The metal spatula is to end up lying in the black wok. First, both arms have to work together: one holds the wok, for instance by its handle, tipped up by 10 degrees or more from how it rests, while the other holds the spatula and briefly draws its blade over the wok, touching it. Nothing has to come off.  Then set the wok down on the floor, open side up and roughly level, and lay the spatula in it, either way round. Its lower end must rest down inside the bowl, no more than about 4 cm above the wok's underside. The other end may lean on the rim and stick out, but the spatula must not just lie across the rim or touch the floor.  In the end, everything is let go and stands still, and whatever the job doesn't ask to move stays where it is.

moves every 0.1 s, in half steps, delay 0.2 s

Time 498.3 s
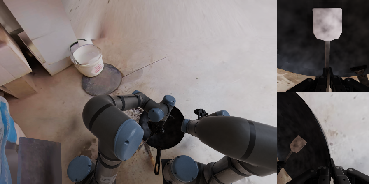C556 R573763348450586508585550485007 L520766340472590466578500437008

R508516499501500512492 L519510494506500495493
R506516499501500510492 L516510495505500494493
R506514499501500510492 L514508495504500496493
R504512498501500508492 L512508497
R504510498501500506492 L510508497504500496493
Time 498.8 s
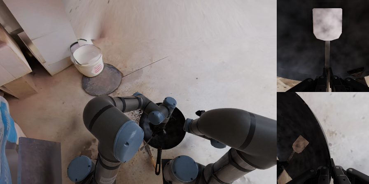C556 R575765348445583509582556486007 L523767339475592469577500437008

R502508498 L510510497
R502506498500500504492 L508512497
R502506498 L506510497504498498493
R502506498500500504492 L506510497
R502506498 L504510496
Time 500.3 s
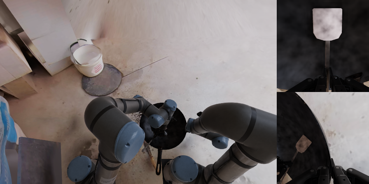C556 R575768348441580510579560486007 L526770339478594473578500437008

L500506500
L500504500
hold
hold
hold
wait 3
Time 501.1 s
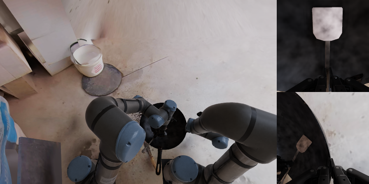C556 R575768348441580510579560486007 L526771339478593472578500437008

hold
R500500500500500500532 L500500500500500500527
R500500500500500500532 L500500500500500500527
R500500500500500500532 L500500498500500500527
R500500500500500500532 L500500498500500500527
R500500500500500500521 L500500500500500500514
R500500500500500500506
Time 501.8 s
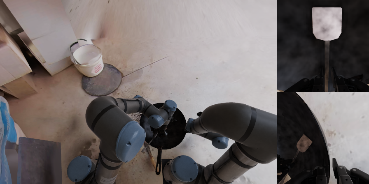C556 R575768348441580510579560486026 L526771339478593472578500437027

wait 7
R508488499 L500484500
R514476497 L500468500
R533448495 L500432500
R547424494 L500398500
R559406493 L500374500
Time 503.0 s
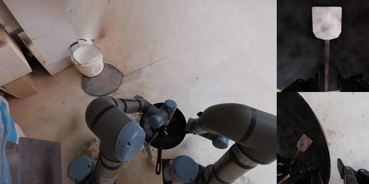C556 R576767347440580510578560486040 L526770338477593472578500437034

R565394490 L500358500
R559402491 L500372500
R551416492 L500388500
R535440495 L500422500
R522462496 L500450500
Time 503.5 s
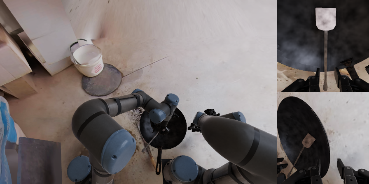C556 R584754346440580510578560486040 L526753339478593472578500437034

R512478499 L500472500
R508488501 L500486500
R504494500 L500494500
R504496500
R502498500
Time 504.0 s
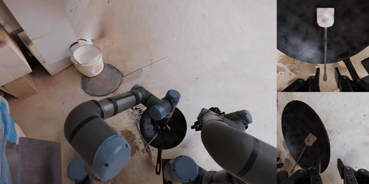C556 R587748346440580510578560486040 L526745339478593472578500437034

R502498502 L500504500
L500504500
L500504500
L500504500
L500504498
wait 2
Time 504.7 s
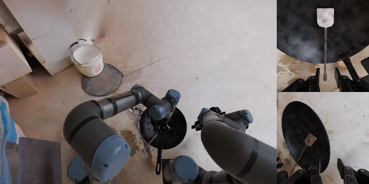C556 R588748346441580510579560486040 L526745339478594473578500437034

hold
hold
hold
hold
hold
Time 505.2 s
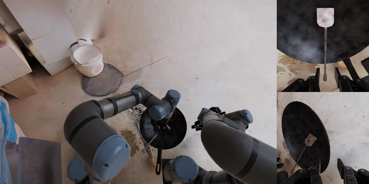C556 R588748346441580510579560486040 L526745339478593472578500437034

hold
hold
hold
hold
hold
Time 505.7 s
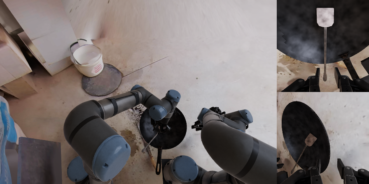C556 R587748346441580510579560486040 L526745338478593472578500437034

hold
hold
hold
hold
hold
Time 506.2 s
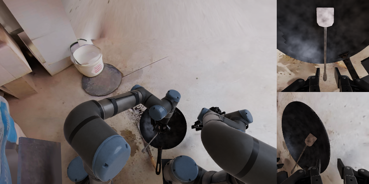C556 R587748346441580510579560486040 L526745338478593472578500437034

done
